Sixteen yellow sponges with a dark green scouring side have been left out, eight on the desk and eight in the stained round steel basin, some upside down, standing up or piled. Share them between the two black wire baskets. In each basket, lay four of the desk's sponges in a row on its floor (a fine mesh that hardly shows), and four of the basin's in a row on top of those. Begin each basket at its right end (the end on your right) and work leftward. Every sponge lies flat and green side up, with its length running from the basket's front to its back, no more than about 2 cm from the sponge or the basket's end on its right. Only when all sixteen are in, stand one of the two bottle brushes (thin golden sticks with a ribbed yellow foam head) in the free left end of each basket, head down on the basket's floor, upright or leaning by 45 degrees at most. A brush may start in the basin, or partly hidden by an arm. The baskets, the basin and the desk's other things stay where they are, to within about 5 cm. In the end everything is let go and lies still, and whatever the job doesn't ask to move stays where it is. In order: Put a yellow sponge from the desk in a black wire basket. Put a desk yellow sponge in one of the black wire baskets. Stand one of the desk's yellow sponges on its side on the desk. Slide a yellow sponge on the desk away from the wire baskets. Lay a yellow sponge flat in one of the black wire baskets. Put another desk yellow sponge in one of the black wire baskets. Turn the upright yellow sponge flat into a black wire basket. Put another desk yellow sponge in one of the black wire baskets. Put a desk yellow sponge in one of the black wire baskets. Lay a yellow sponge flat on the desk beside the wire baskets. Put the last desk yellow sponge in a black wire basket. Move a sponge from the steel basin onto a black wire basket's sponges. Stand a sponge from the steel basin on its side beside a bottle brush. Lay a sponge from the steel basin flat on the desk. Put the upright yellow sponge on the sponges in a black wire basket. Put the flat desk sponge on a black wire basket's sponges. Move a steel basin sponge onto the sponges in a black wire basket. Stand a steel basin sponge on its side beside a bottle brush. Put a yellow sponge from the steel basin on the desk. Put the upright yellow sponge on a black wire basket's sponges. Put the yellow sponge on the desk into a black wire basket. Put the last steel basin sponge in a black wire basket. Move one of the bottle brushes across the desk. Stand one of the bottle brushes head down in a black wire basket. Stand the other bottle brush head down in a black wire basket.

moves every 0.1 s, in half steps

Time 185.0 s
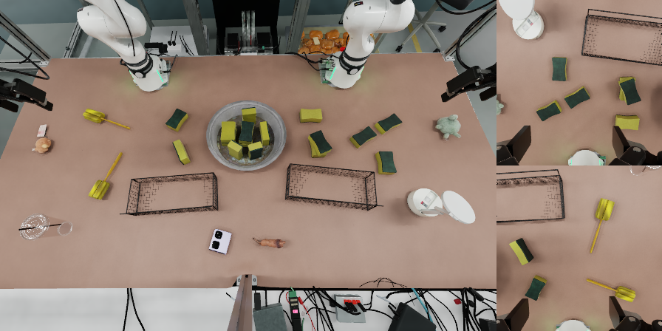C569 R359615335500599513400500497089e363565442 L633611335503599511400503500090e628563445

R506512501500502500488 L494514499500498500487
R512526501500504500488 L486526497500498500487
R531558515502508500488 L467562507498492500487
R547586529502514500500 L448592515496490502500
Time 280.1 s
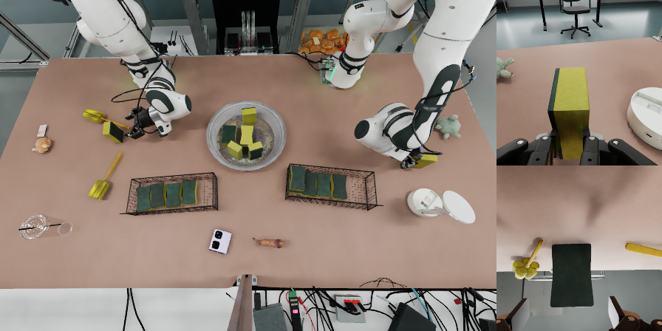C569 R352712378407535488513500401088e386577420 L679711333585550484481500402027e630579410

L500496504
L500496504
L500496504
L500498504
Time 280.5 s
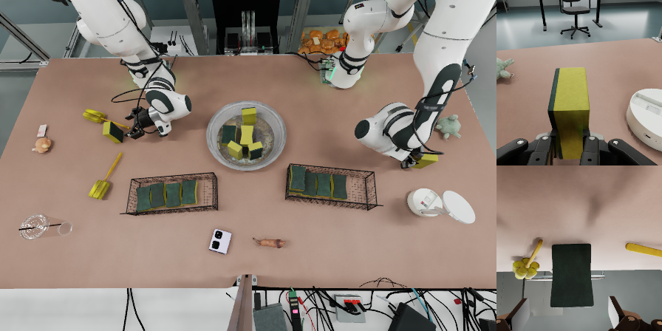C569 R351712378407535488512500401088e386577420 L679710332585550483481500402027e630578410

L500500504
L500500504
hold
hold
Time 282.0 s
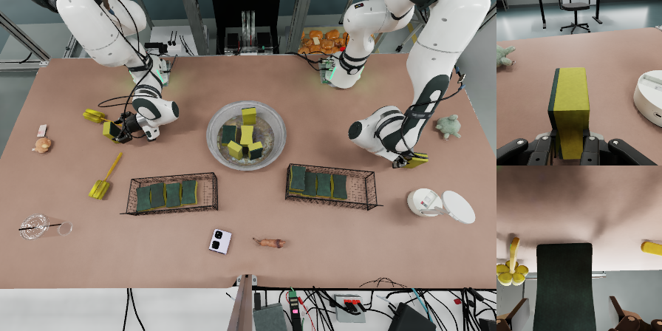C569 R336716375406533489512500401088e382580415 L677718335585551483480501402027e630582406

R493512507502496498460 L502518480498502500522
R497508508500498498460 L502518482498502500522
R497508508500498498460 L502518484498500500514
R497506506500498498460 L502518484
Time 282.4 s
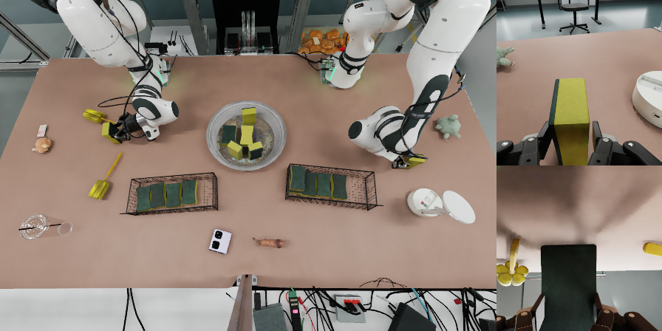C569 R335716375406533489512500401055e382580414 L677718335585550483480501402049e630582406

R497506508500498498460 L501516486
R501496512500498498460 L495508491
R502484516 L488498499
R510450503501504490490 L474470503
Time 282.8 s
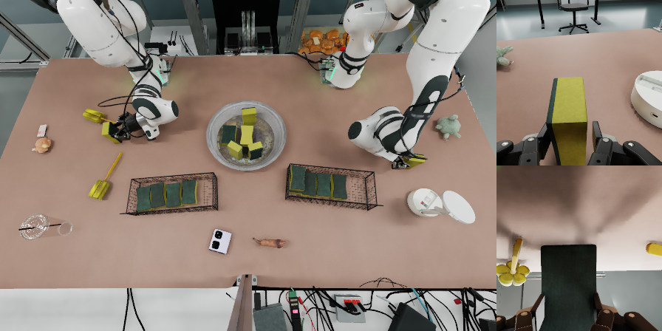C569 R335716376406533488512500401055e381579416 L676718334585550482479500402049e629582406

R519416492500510484490 L459442508
R540388462497526468490 L450412517501494506500
R556370439497540451490 L442388532505486515500
R574384407491554435490 L457390548509472533500
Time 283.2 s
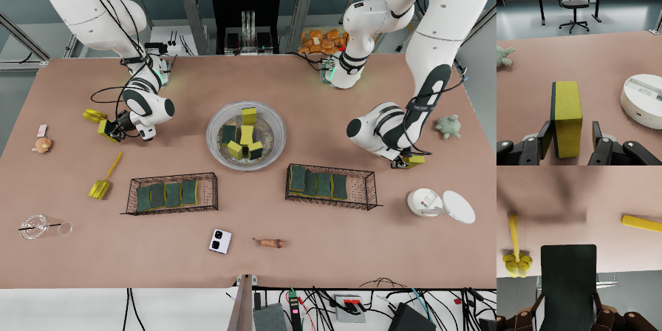C569 R341704371411545499499496400055e377572426 L670710334583554484482499402049e628577412

R584408386484562424490 L472404557511462549500
R588442370476566423490 L496438560507452571539
R590472365470566424490 L514470558501444585539
R595494359463566430490 L529494551493438592539
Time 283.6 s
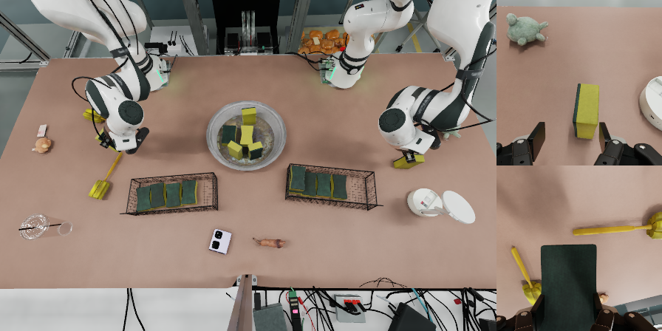C569 R353693353437576515463488408055e371568434 L668701340562579505508500400070e630569425

R599506357458566435490 L534508544484436595525
R602518350452566441490 L530512539474436592511
R603524342447568448490 L522512538469438587500
R603528342440570454490 L516506540462440579500
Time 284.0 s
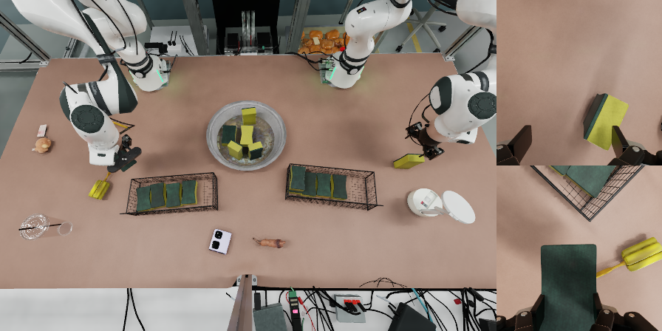C569 R367694333467594507431481430055e370570428 L674703345515599508542501409088e636567431

R603530344438570459490 L512502539458442572500
R602530352433568467490 L510498539453444566500
R599530357432568473490 L510494537452446559500
R589526376440560482490 L512492535448446553500
